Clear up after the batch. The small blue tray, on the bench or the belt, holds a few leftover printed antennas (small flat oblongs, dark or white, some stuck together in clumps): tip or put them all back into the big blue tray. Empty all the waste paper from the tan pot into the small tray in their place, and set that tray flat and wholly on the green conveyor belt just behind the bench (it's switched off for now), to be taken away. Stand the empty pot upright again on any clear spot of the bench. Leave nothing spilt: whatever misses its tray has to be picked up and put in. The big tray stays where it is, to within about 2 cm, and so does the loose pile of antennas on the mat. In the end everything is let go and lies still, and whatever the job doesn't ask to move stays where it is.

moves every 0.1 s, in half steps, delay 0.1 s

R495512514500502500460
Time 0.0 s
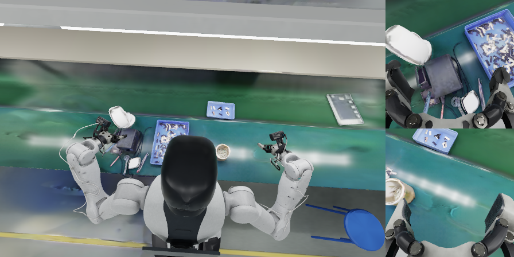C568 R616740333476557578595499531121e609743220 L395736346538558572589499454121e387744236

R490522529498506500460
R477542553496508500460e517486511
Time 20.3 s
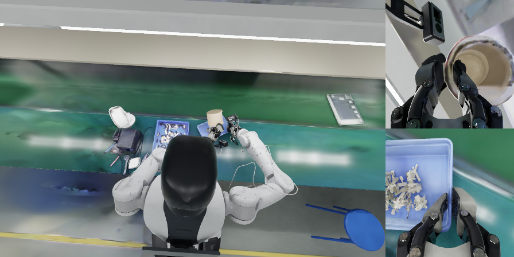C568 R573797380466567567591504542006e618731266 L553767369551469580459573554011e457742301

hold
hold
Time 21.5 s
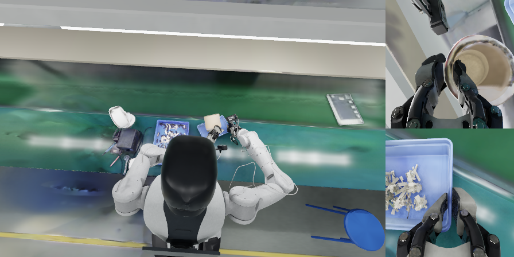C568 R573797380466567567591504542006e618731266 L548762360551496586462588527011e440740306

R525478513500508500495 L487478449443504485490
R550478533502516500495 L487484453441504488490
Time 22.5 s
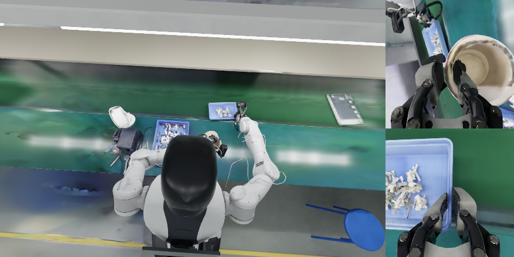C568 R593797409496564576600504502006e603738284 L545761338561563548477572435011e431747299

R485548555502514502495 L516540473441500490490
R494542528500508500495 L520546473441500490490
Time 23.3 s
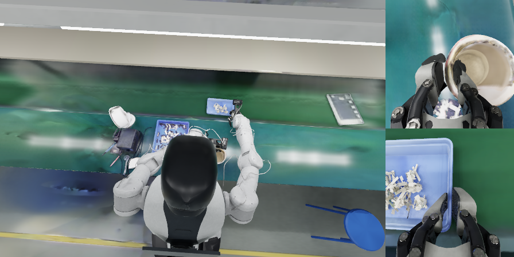C568 R591809418502564577599506492006e586739296 L554779325571570491480508402011e440751294

L508536494488500497490
L506524496492500498490e494494508
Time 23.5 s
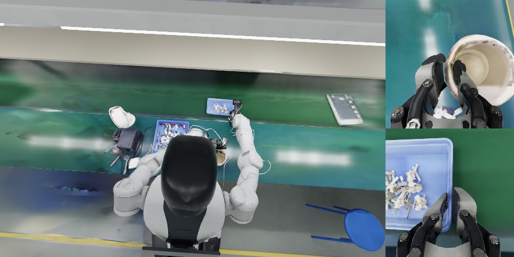C568 R591809418502564577600506492006e586739296 L555783324572568486480502402011e442752294

L506520496e493490512
L500510500
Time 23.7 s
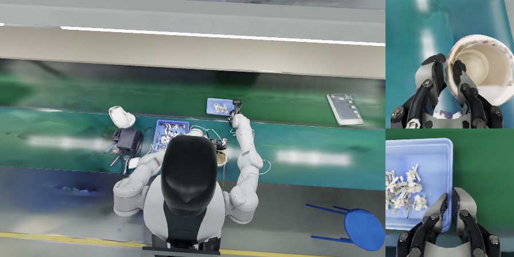C568 R591809418502564577600506492006e586739296 L556785324572567485480499402011e441751294

L498506500
hold
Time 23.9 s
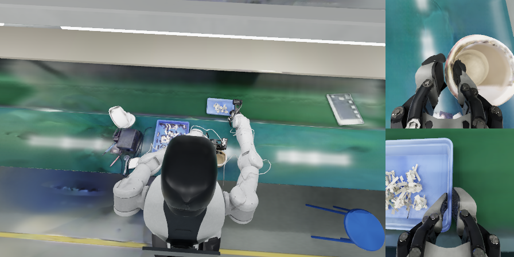C568 R591809418502564577600506492006e586739296 L556786324572567484480499402011e441751295

hold
R500500500500502500529 L500502500500500500524
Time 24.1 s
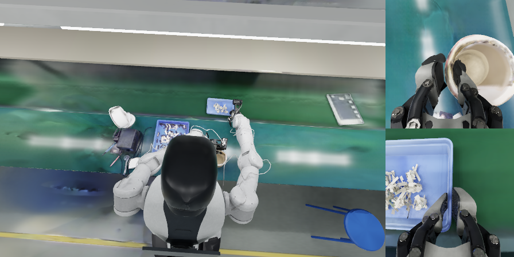C568 R591809418502564577600506492006e586739296 L556786324572567484480499402011e441751295

R500500500500502500529 L500502500500500500524
R498500500500500500523 L500502500500500500520
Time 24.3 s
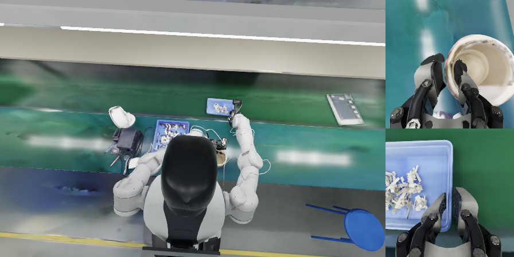C568 R591809419503564577599506492019e586739296 L556786324572567485480499402022e441751295

R498500500500500500506 L500500500500500500505
hold
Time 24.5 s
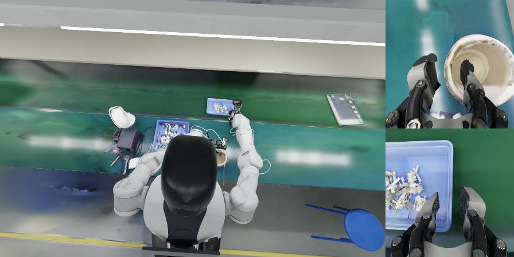C568 R591808419503564577599506492033e586739296 L556786324572567485480499402034e441751295

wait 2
R501482490 L492482502
R501464482 L484462503
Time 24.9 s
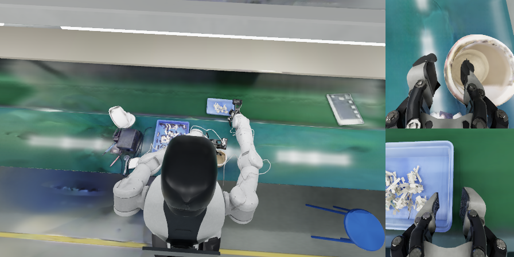C568 R590808418503564577599506492033e587739296 L556786323572568484480499402034e441751295

R502436466 L471428510
R499418454 L461408512
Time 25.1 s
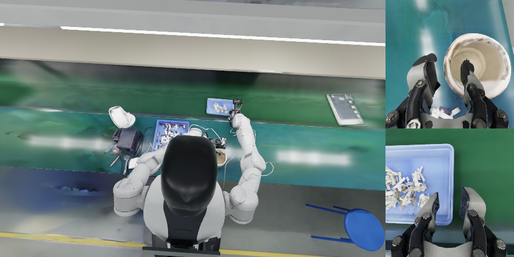C568 R590803416503564577599506491033e592740292 L553782323572568484480498402034e439750296

R498412442502498500536 L449406517502498498536
R498418434502498500536 L439412518502498498536
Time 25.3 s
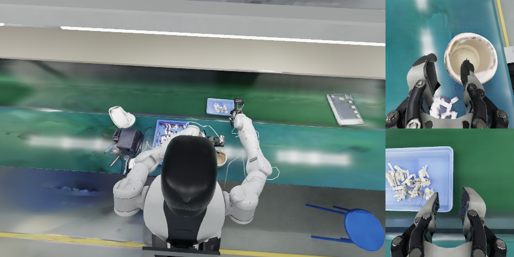C568 R590794411503564577599506491039e599739286 L549773324572568484480498402040e435749298

R498444442500498500525 L447436515502500500525
R499460456500500500508 L463452512504500500507e457470525
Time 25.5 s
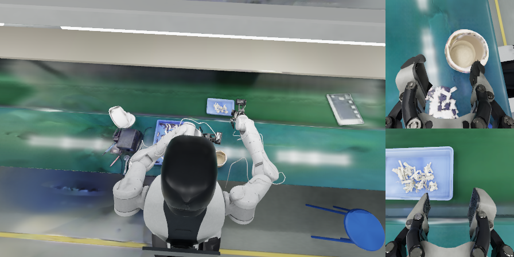C568 R590787405503563577599506491065e606738281 L543765326572567484480497402066e431747300

R501484476 L482476505e473478518
R502496492 L492492504
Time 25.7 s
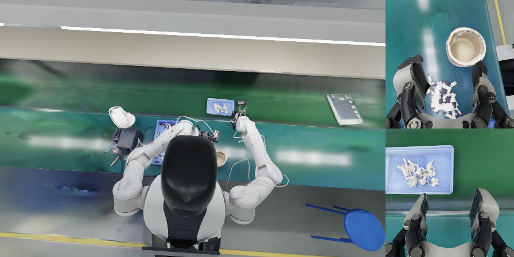C568 R590783402503563577599506491069e609737278 L540761327572567484480498402070e428744302

R502504496
R502504498
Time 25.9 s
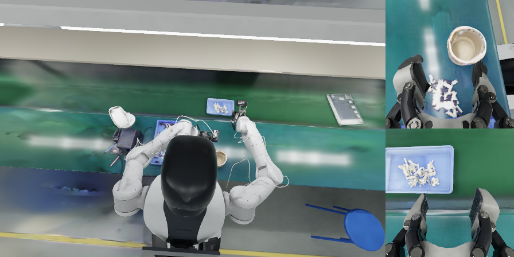C568 R590783401503563577599506491069e609737277 L539761327572568485480499402070e427744302

R502504498
R502502498
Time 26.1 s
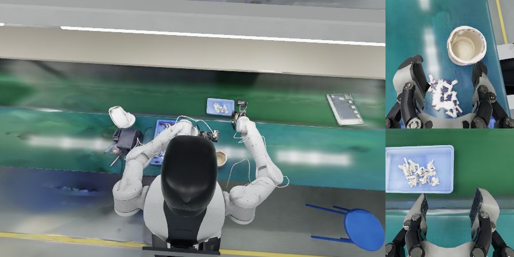C568 R590783401503563577599506491069e609737277 L539761327572568485480499402070e427744302

hold
hold
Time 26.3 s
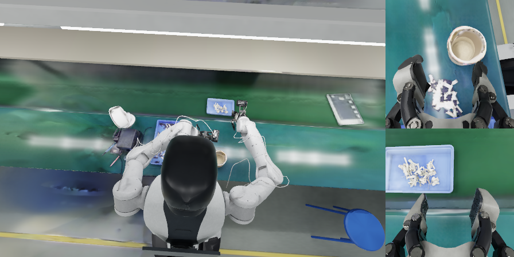C568 R590783401503563577599506491069e609737277 L539761327572568485480499402070e427744302

hold
hold
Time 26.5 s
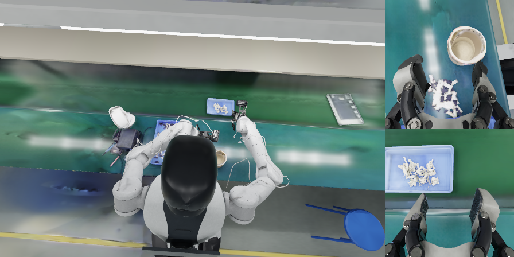C568 R590783401503563577599506491069e609737277 L539761327572568485480499402070e427744302

hold
hold
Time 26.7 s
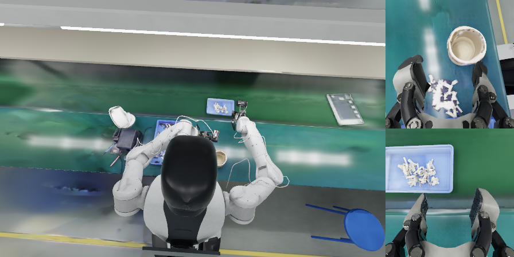C568 R590783401503563577599506491069e609737277 L539761327572568485480499402070e427744302

hold
hold
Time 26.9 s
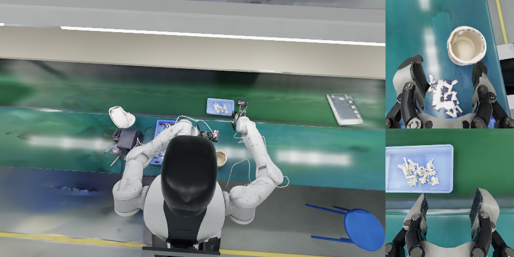C568 R590783401503564577599506491069e609737277 L539761327572568485480499402070e427744302

done
